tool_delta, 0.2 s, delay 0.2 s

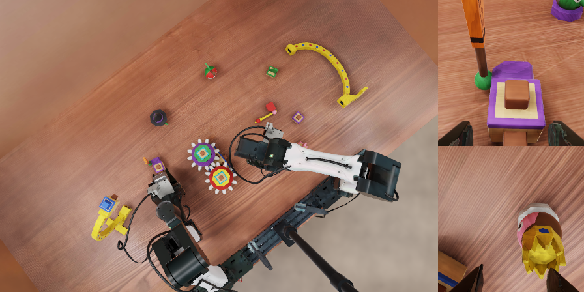R 132 1184 70, -6 100 1, 95 6 -32, 40. L -195 1243 19, -38 43 82, 91 -2 42, 42. Camera 1273, 0 100 9, 100 0 0

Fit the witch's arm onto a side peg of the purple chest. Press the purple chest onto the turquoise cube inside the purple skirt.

R567488470500501464501 L530499482501487502501
